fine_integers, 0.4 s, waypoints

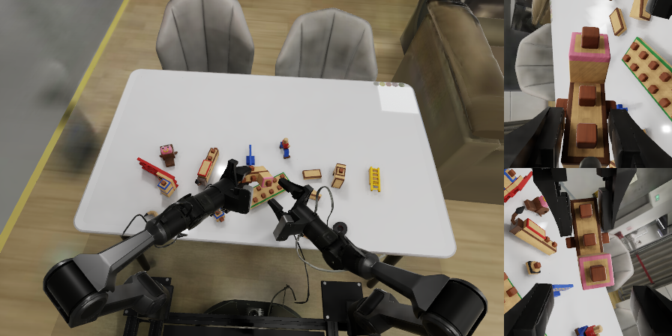R 263 -34 211, 73 67 -15, 46 -32 83, 56. L 302 60 218, 71 -51 -49, -50 13 -86, 31. Camera -101 13 960, 51 4 -86, 7 -100 0
26331,-3392,21123,14651,17261,19413,5592,30164,5975,21760,-13046,20500,-13238,3100

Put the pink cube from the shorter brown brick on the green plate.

26604,-1100,23586,13358,16989,20262,5593,30546,8331,23974,-11878,20526,-12076,0
